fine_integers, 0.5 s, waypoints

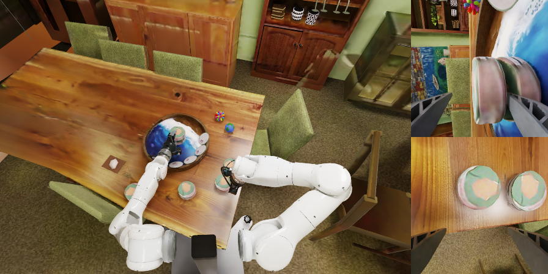R 344 -145 129, 19 5 -98, 91 -39 15, 81. L 675 196 92, 93 -27 -27, -26 7 -96, 68. Camera -117 -8 1259, 56 1 -83, -1 -100 -2
34351,-14472,12902,25481,17052,2883,8140,67484,19586,9187,-12331,16341,-12442,6827

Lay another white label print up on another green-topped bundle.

34351,-14473,12902,25481,17052,2883,8140,61574,20495,11144,-13506,16552,-11236,5574
